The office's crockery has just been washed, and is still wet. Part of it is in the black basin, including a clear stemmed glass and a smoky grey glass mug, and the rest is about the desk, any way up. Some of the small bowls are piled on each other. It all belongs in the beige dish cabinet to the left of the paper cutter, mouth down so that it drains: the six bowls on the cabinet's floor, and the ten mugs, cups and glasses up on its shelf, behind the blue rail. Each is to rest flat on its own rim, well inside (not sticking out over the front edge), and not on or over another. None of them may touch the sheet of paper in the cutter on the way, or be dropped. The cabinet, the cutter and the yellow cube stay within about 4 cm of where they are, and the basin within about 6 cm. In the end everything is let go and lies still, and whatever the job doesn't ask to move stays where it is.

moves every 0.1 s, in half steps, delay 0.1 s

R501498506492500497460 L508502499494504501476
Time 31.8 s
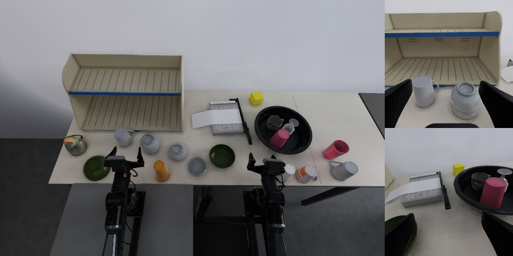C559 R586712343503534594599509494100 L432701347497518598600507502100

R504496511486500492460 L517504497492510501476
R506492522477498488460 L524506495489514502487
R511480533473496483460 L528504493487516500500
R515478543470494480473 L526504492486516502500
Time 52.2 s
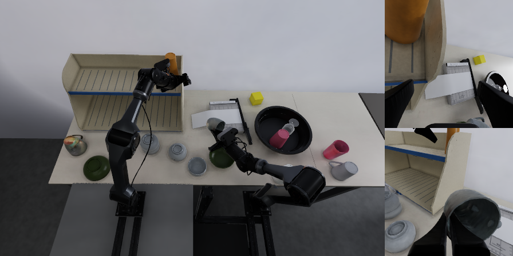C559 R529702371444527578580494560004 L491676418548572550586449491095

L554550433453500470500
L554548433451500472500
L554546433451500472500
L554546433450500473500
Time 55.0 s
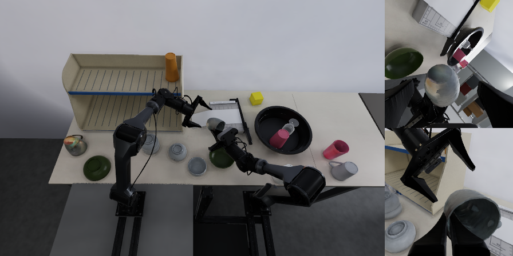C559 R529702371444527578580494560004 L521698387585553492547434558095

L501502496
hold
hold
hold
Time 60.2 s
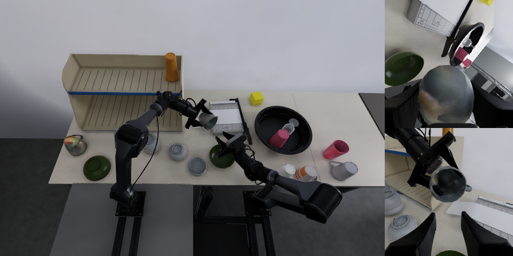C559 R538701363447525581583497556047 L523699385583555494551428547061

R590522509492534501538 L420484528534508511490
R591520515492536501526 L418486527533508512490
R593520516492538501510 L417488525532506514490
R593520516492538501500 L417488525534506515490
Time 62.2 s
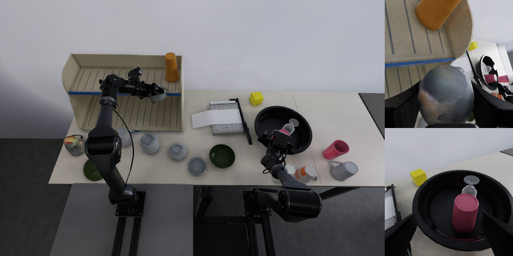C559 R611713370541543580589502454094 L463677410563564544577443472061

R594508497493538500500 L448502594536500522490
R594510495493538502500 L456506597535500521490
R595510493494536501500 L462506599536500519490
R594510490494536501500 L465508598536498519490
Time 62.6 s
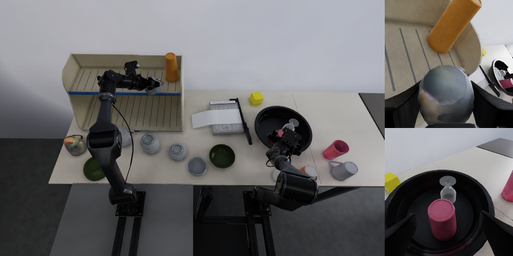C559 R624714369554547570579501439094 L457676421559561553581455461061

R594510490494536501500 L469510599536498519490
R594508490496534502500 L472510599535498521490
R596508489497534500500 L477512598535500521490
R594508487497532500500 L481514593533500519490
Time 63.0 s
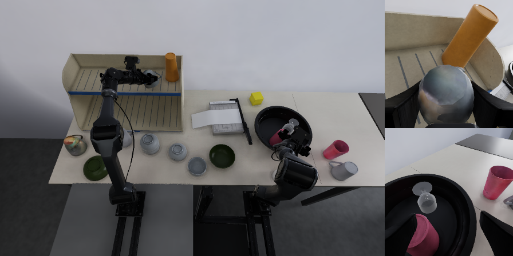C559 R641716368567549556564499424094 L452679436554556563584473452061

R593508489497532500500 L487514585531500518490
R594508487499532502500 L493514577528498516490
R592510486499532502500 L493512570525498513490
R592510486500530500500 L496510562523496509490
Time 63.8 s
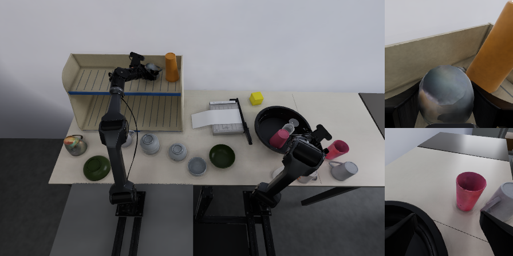C559 R670720366580551531537499407094 L452685455549548573584497446061

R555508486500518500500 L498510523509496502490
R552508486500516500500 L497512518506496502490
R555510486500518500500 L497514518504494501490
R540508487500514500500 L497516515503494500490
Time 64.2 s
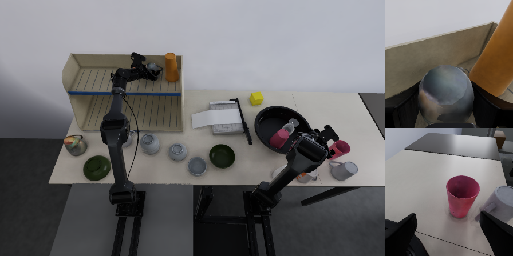C559 R679721365583551524528499404095 L452686457549546574584499445061

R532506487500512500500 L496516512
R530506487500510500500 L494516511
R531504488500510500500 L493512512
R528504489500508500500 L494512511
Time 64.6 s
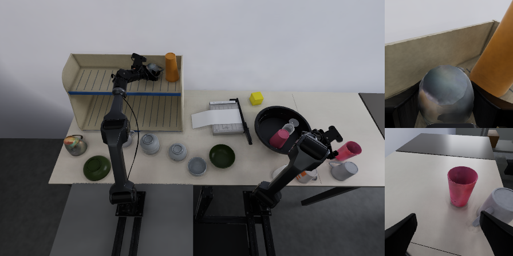C559 R684723363584551520523500403095 L453687458549545574584499445061

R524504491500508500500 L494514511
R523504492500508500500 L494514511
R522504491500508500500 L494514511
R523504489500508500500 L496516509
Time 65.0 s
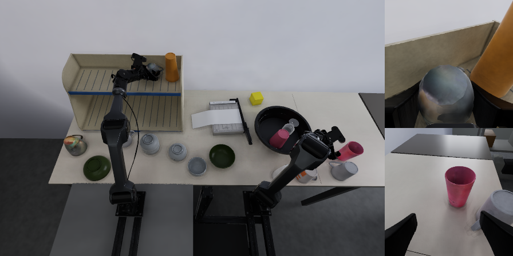C559 R687723363584551517520500402095 L453687458549545575584499446061

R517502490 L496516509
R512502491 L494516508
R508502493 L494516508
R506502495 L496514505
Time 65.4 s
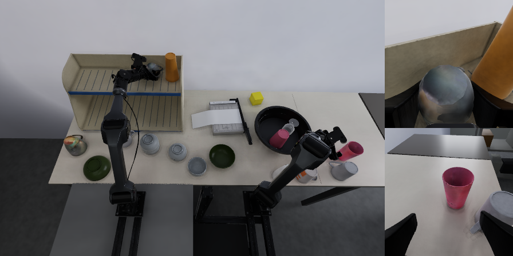C559 R689724362585551516518500402095 L452687459548544576585500447061

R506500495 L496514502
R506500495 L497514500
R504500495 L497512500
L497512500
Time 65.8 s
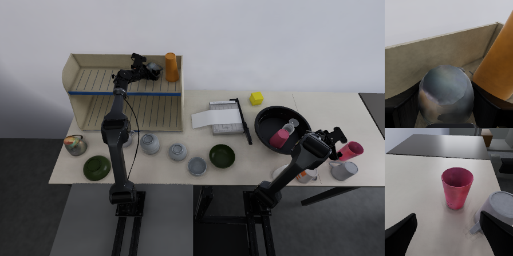C559 R690724362585551515517500401095 L452687459547543577585500447061

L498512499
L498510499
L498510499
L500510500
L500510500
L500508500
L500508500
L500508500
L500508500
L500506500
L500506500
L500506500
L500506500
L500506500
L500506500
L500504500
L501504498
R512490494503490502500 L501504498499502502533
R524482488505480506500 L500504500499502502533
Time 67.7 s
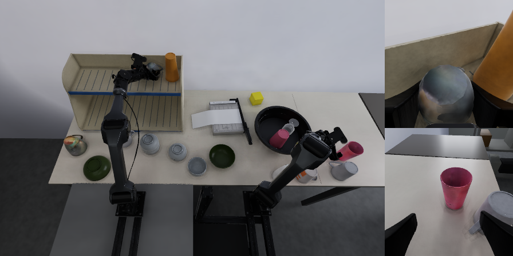C559 R690724361585551514517500401095 L452688459547544577585500447064

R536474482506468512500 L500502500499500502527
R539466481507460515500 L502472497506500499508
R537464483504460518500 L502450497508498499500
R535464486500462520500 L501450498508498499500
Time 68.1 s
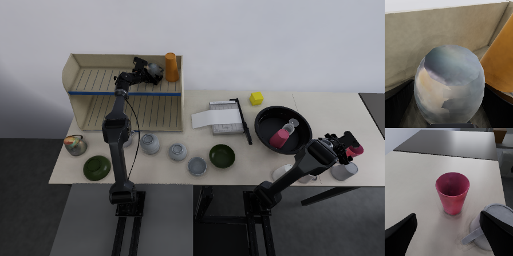C559 R697721357578556527530504405095 L452695459547548574584499446093

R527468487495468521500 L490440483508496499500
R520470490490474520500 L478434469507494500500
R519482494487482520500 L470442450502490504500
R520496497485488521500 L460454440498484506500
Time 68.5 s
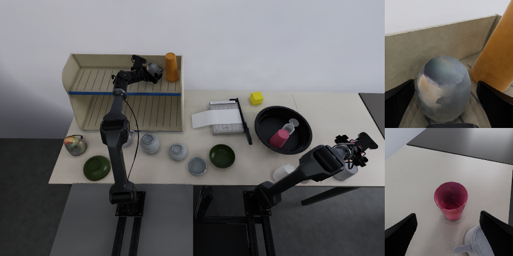C559 R703715355567563539545507411095 L452688455547547575585499447093

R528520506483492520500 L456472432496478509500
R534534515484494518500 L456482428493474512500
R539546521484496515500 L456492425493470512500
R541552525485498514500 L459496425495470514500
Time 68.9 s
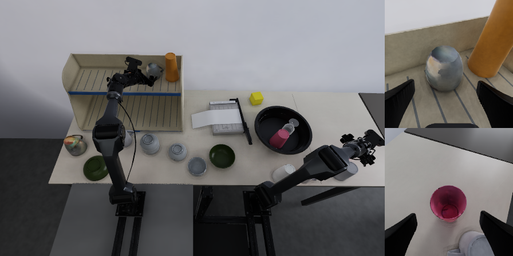C559 R709717356560571537549504413095 L445684443536552577590502457093

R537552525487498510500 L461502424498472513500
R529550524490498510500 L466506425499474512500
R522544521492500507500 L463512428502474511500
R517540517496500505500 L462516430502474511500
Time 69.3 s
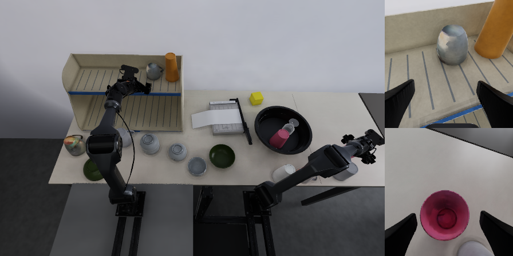C559 R717726359556576532549501413095 L439685430520557579595507471093

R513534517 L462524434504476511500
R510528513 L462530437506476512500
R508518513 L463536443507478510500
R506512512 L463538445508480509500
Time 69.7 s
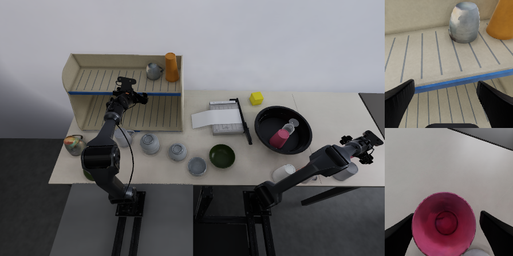C559 R719732360555578531549500413095 L433691417505559581598513484093

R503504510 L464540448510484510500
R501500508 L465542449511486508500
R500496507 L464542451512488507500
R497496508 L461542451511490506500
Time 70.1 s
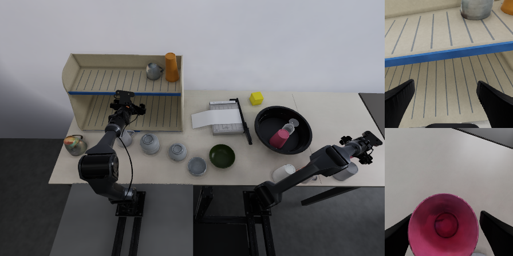C559 R720734361555578531549500413095 L427700407496557582598517493093

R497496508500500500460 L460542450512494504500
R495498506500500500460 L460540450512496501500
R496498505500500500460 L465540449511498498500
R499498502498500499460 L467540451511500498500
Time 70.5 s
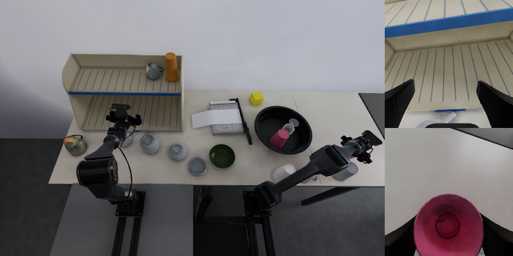C559 R720733361555578531549500413074 L420709398490554583598520499093

R500498500500500500460 L466538448511500496500
R500498500500500500460 L469540447509502494500
R498480499 L473542445507504490500
R498460499 L475544447506506489500
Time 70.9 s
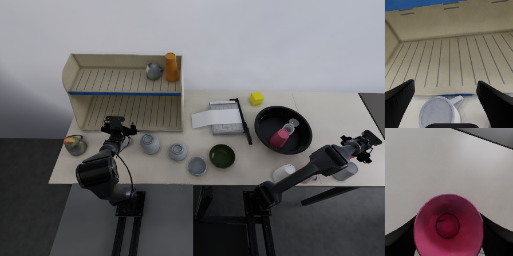C559 R720733362555578531549500413074 L414716388490552585598517501093

R498462499 L486532465503504490500
R500448500 L494534468500506490500
R500442500501500496490 L494534471500506490500
R498442499 L492538467498506489500
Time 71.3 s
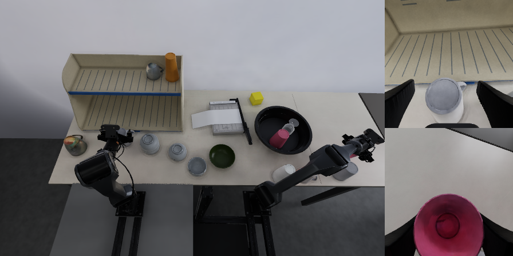C559 R720730362554578531549500413074 L410722381493552585599513500093

R498454499 L498528479500504490500
R500468500 L502522484500504490500
R500480500 L502520484500504490500
R500486500 L502520484500504490500
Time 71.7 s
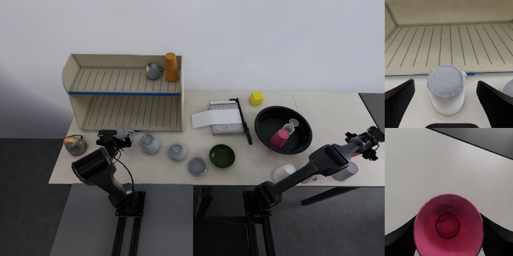C559 R720725362555578531549500413074 L409726377497553585600508499093

R500486500 L503520485500504490500
R500486500 L505518486499504492500
R500486500 L504516488500504493500
R500490500 L504516488500504493500
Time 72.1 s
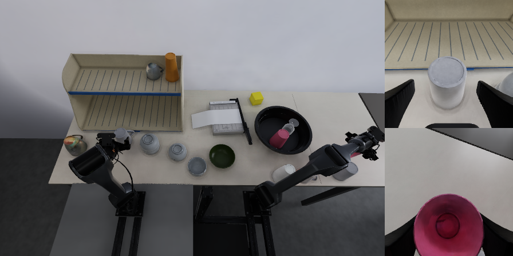C559 R720724362555578531549500413074 L408729375499553585600505498093

R500494500 L504516488502504491500
L506510492500504493500
L508506496
L508504499
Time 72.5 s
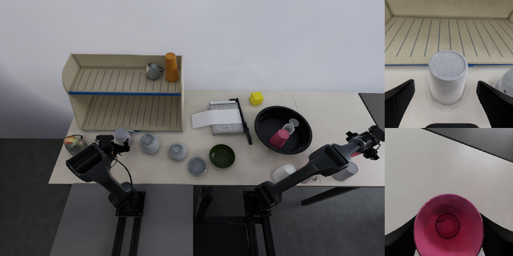C559 R720723362555577531549500413074 L408731373502554584600502496093

L506502499
L506502499
L506502499
L504502501
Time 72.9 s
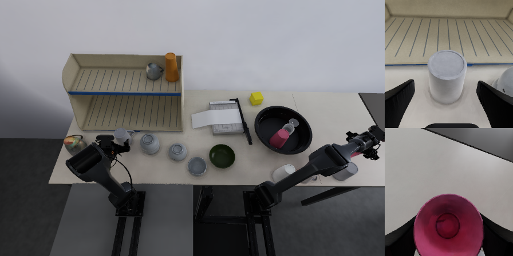C559 R720723362555577531549500413074 L408731373503554584600502496093

L503502500
hold
hold
hold
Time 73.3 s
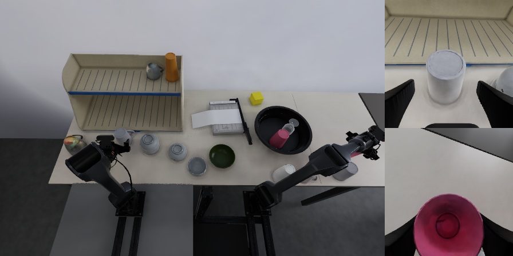C559 R720723362555577531549500413074 L408731373504553584600501495093

L498508516
L493518532
L491524546
L488524553
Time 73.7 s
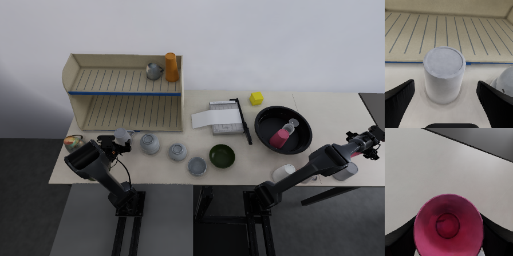C559 R720723362555577531549500413074 L409734374505555583600498495093

L489522549504500505500
L490522544504500505500
L491518538504500505500
L494514535
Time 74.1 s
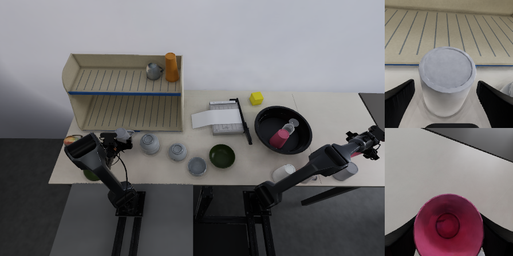C559 R720723362555577531549500413074 L409740380505555583600498495093

L493510530
L494506525
L493500520
L494496515
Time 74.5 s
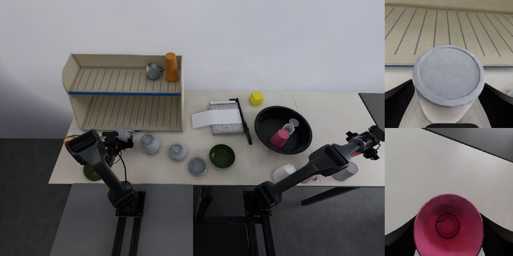C559 R720723362555577531549500413074 L409743383505555583600498495093

L495492514
L494492511
L494492511502500504460
L494492511502500504460
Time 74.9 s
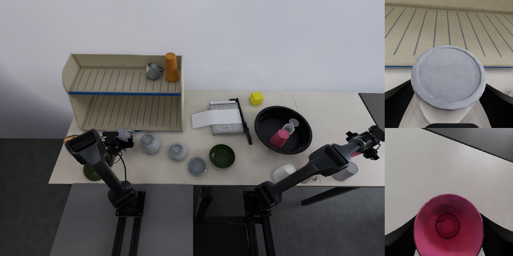C559 R720723362555577531549500413074 L409743384505555583600498495086

L496494509502500504460
L495496506502500504460
L496496505502500504460
L496496502502500501460
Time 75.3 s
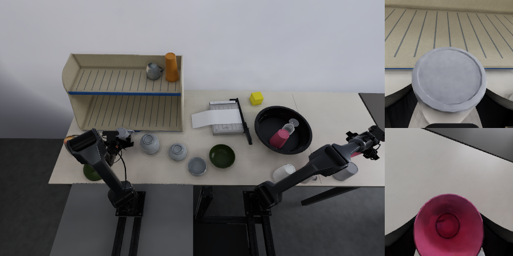C559 R720723362555577531549500413074 L408743385504555584600499495073

L499478492
L500462480
L502442464503500500490
L506432455
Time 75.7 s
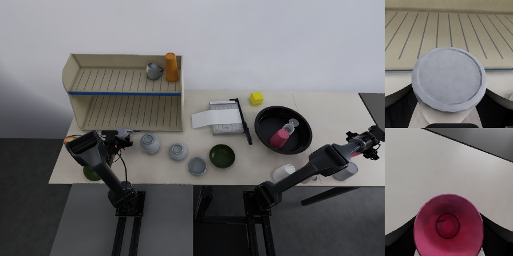C559 R720723362555577531549500413074 L407739384503555584600501496073

L509452464
L508474479
L507492490
L505496494
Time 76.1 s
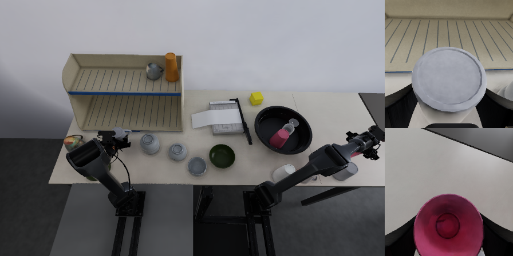C559 R720723362555577531549500413074 L408732379503554584600502495073

L504496495
L505494496
L505494496
L504494498
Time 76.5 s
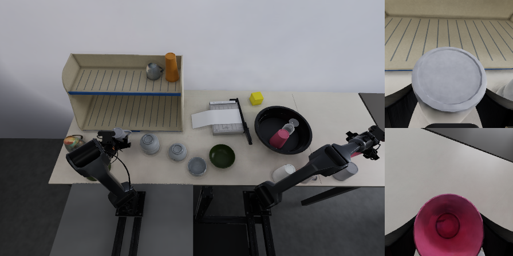C559 R720723362555577531549500413074 L408732378503555584600501495073

hold
hold
hold
hold
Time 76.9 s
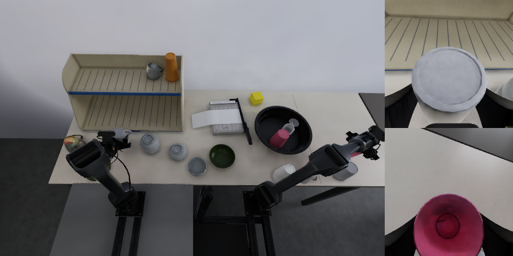C559 R720723362555577531549500413074 L408732378504554584600500495073

hold
hold
hold
R480496500502502507490 L506486509502500501490
R458490499503504512490 L510472520
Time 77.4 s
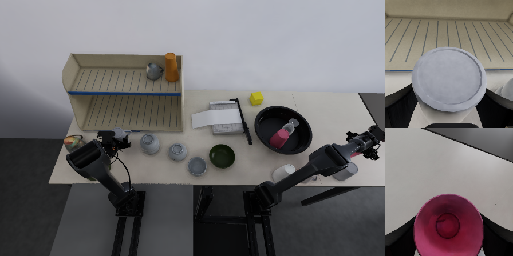C559 R720723361555577531549500413074 L408732378504554584600500495073

R436484500507506518490 L519460529502498501490
R422480502509508522490 L521452535500496503490
R414480501509508524490 L521446538502494504490
R413482500511508526490 L519444539500494503490
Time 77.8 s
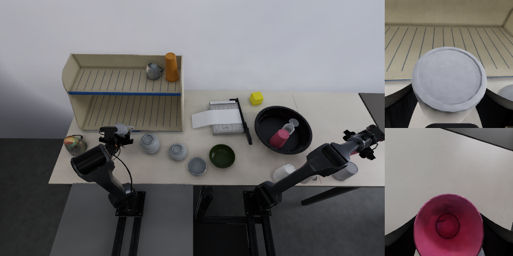C559 R710719361550581531546505412074 L413725382504553585600502494073

R411484499510508527490 L520444537502494501490
R410486501510508527490 L521442535503492500490
R410488501508508526490 L523440532503492500490
R408490499509506524490 L523438532503492500490
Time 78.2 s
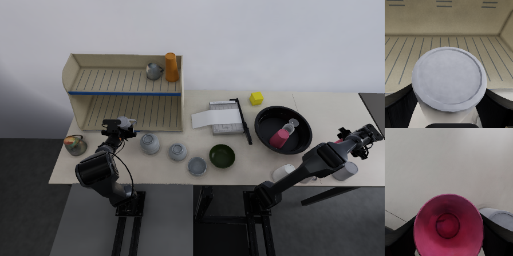C559 R697715360541585533541515410074 L417717387502552586600503496073

R410492498509506524490 L523438529504492498490
R410492498509506524490 L524438528504492498490
R408492499507508525490 L525436526505492496490
R407494498507508525490 L525436526505492496490
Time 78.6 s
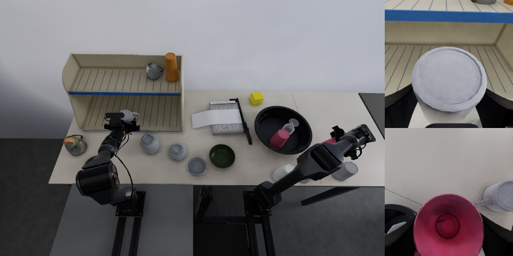C559 R683712359533588535536523409074 L422708391500550587600503498073

R407494498507508525490 L527434525505492496490
R408496497508506526490 L528434523505492496490
R408498497508506526490 L528434523504492495490
R405498497507506525490 L528434523502494497490
